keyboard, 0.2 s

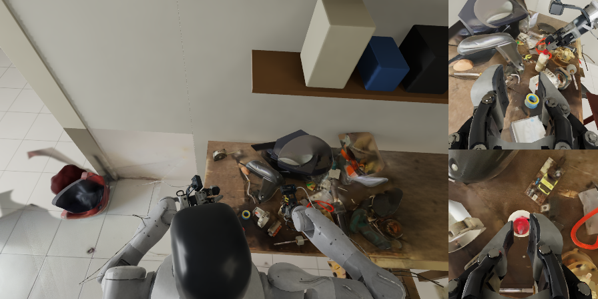R 339 1178 481, -8 81 58, 99 -2 16, 15. L 13 1087 499, 95 -4 32, 30 -25 -92, 35. Camera 1294, 2 83 56, 100 -3 0

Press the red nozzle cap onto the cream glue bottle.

R> f1 s1 x7
